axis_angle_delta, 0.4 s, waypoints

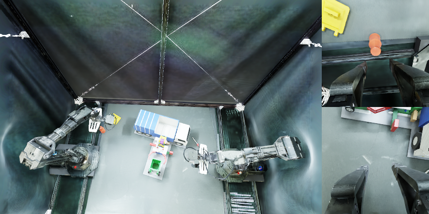R -6 -191 161, 7 50 -87, 100 -8 3, 36. L 199 382 117, 0 0 -100, -100 4 0, 37. Camera -218 11 1257, 44 -2 -90, 3 -100 3

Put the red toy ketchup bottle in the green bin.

right position: 0.0 0.0 0.0; gripper: 3.5
left position: 0.2 -0.2 -4.3; rotation: -0.90 -0.15 -0.41 1.8; gripper: 3.7
